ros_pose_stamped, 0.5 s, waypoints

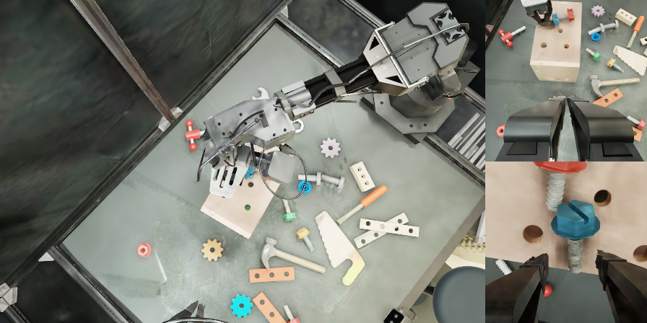R 197 -9 158, -12 -3 -99, -44 90 2, 34. L 75 210 306, 18 -65 -74, -96 -27 1, 0. Camera 115 62 807, 12 -13 -98, -74 -67 0
right_pose: {position: {x: 0.1965, y: -0.0085, z: 0.1583}, orientation: {x: 0.225, y: -0.972, z: 0.003, w: 0.064}}
right_gripper: {position: 0.0338}
left_pose: {position: {x: 0.0748, y: 0.2105, z: 0.3060}, orientation: {x: 0.744, y: -0.561, z: 0.287, w: 0.222}}
left_gripper: {position: 0.0000}

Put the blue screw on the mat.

right_pose: {position: {x: 0.1910, y: -0.0086, z: 0.1376}, orientation: {x: 0.227, y: -0.971, z: 0.010, w: 0.068}}
right_gripper: {position: 0.0342}
left_pose: {position: {x: 0.0748, y: 0.2105, z: 0.3059}, orientation: {x: 0.744, y: -0.561, z: 0.287, w: 0.222}}
